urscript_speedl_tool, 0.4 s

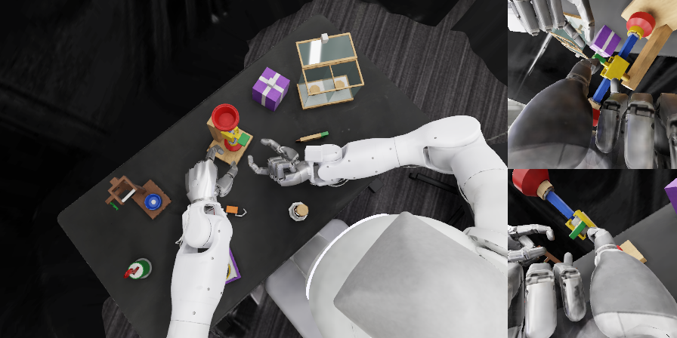R 14 847 224, -74 -39 55, 60 -3 80, 48, tips -50 -68 201, -48 -126 200, -22 -77 98, -3 -78 93, 16 -85 82. L -75 809 187, 40 71 58, -74 -13 66, 34, tips -50 71 198, -50 112 197, -28 75 100, -8 77 94, 9 86 86. Camera 996, 0 98 19, 100 0 0

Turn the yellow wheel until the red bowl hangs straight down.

speedl(in_tool([-0.010, -0.007, 0.006, -0.05, -0.11, 0.07]), a=5) # right
rq_move(122) # right
set_thumb([0.000, 0.000, 0.000]) # right
set_index([0.000, 0.000, 0.000]) # right
set_middle([0.000, 0.000, 0.000]) # right
set_ring([0.000, 0.000, 0.000]) # right
set_little([0.000, 0.000, 0.000]) # right
speedl(in_tool([0.120, -0.142, 0.006, 0.27, 0.87, 0.65]), a=5) # left
rq_move(159) # left
set_thumb([0.000, 0.000, 0.000]) # left
set_index([0.000, 0.000, 0.000]) # left
set_middle([0.000, 0.000, 0.000]) # left
set_ring([0.000, 0.000, 0.000]) # left
set_little([0.000, 0.000, 0.000]) # left
